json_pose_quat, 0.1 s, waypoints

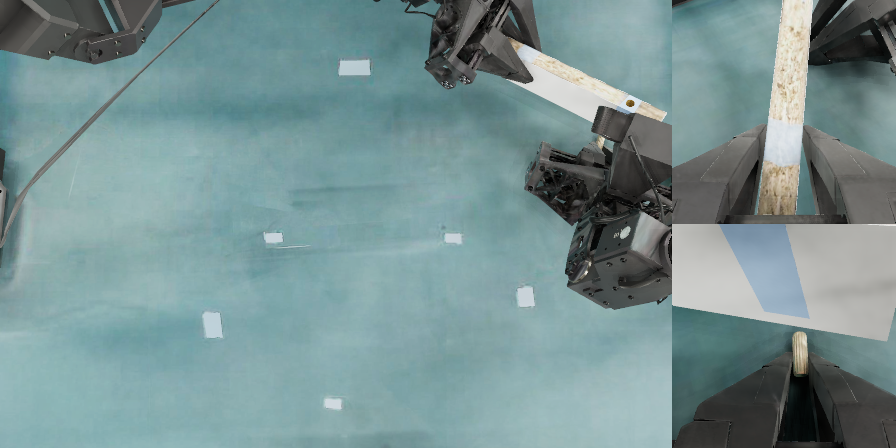R 102 -297 12, 81 -29 -51, -34 -94 -2, 6. L 173 -203 69, -44 -76 -48, -87 49 2, 16. Camera -139 2 687, 22 1 -98, 0 -100 0
{"right": {"position": [0.102, -0.297, 0.012], "rotation": [0.079, 0.856, -0.154, 0.486], "gripper": 0.006}, "left": {"position": [0.173, -0.203, 0.069], "rotation": [0.443, 0.438, -0.741, 0.251], "gripper": 0.016}}

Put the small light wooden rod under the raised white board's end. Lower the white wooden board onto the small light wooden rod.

{"right": {"position": [0.101, -0.299, 0.008], "rotation": [0.083, 0.860, -0.153, 0.480], "gripper": 0.000}, "left": {"rotation": [0.442, 0.438, -0.742, 0.250], "gripper": 0.000}}
